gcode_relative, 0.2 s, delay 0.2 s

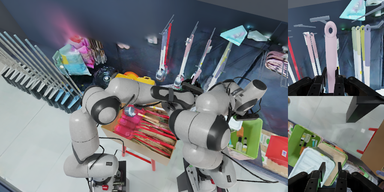R 278 -523 935, -4 -1 -100, 0 100 -1, 30. L 493 -293 1077, 88 -47 -9, -48 -87 -13, 20. Camera -154 39 1988, 51 0 -86, -5 -100 -2

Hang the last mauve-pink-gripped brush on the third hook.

T2 G91 G1 X1.3 Y-0.7 Z-0.4 A-0.4 B1.0 C-0.1 S0.4
